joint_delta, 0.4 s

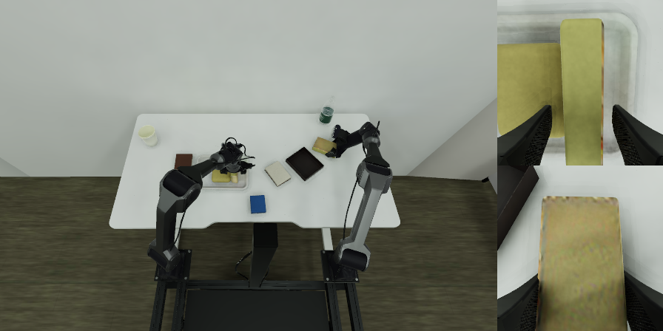R joints -17 146 -119 30 67 -93, 520 -353 14, 20 43 -88, 90 -44 -1, 66. L joints -34 117 -81 12 48 -42, 375 96 49, 21 0 -98, 1 -100 0, 59. Camera -161 32 1033, 50 0 -87, 1 -100 1

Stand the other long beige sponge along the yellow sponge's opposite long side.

R507442519496514536460 L499451462480574521500
